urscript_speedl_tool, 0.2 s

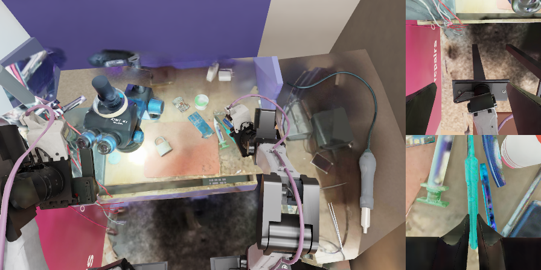R 111 866 352, -34 78 52, 84 0 55, 8. L -276 573 134, -2 89 45, 100 -2 8, 87. Camera 884, -1 91 41, 100 1 0

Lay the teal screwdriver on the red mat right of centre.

speedl(in_tool([0.084, 0.019, -0.071, -0.07, 0.11, -0.05]), a=5) # right
rq_move(255) # right
speedl(in_tool([0.000, 0.000, 0.000, 0.00, 0.00, 0.00]), a=5) # left
rq_move(0) # left
